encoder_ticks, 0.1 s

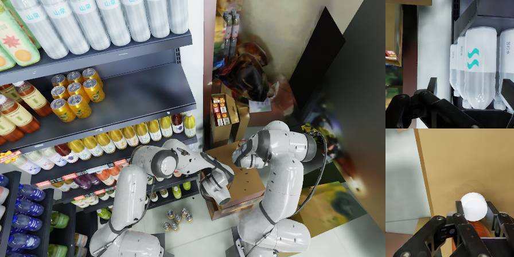R joints -15 41 3 -133 -3 179 -15, 488 -359 -596, 7 2 -100, -9 100 1, 35. L joints -13 57 -40 -122 125 87 -155, 495 -63 -492, 91 26 -32, -27 96 0, 89. Camera -86 8 740, 55 -2 -84, -8 -100 -3
1882,2519,2085,532,2009,4081,1879,35,1898,2695,1591,658,3474,3032,279,89

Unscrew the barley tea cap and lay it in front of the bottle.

1894,2554,2069,558,2002,4093,1874,0,1913,2725,1570,686,3441,3013,285,89
